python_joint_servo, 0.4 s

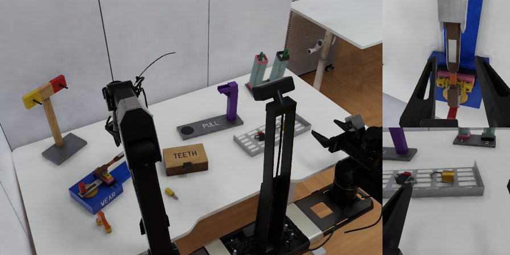R joints 1 2 0 -1 2 0, 126 -322 113, 100 3 -3, 3 -100 0, 97. L joints -8 108 -100 64 4 61, 354 287 120, 27 4 -96, -90 -34 -26, 41. Camera -504 504 922, 68 -36 -65, -48 -88 -1
right.servo_j([0.011, 0.028, -0.008, -0.014, 0.032, -0.004])
right.gripper.move(0.097)
left.servo_j([-0.144, 1.888, -1.745, 1.117, 0.066, 1.065])
left.gripper.move(0.041)

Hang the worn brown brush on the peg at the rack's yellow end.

left.servo_j([-0.147, 1.886, -1.667, 1.031, 0.073, 1.059])
left.gripper.move(0.042)
